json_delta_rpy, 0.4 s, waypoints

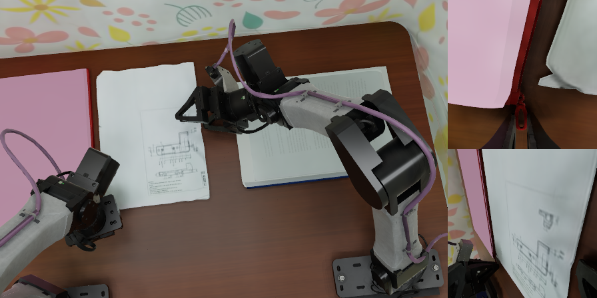R 330 19 51, -2 84 -55, 1 -55 -84, 87. L 140 221 14, -7 -2 -100, 24 -97 0, 8. Camera 12 -4 1018, 25 -3 -97, -10 -99 0

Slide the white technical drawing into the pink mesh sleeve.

{"right": {"position": {"x": -4.6, "y": -2.0, "z": -10.1}, "rotation": {"roll": -0.6, "pitch": 0.9, "yaw": -0.3}}, "left": {"grip": 0.00}}
